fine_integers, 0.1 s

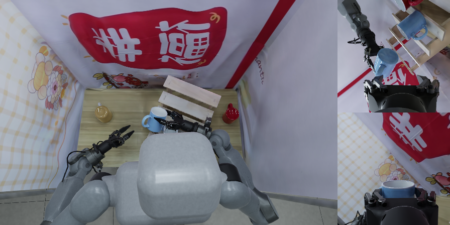R 319 13 354, 43 90 5, 67 -29 -68, 79. L 270 148 298, 54 -84 0, 51 33 -79, 88. Camera 23 -17 1331, 29 -2 -96, -6 -100 0
31877,1329,35392,-15829,-2979,-10044,7862,27032,14803,29777,732,17806,-14552,8840

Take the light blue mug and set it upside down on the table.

31282,2022,35510,-15653,-2902,-9484,6334,25710,11900,31969,3978,16760,-13743,8939
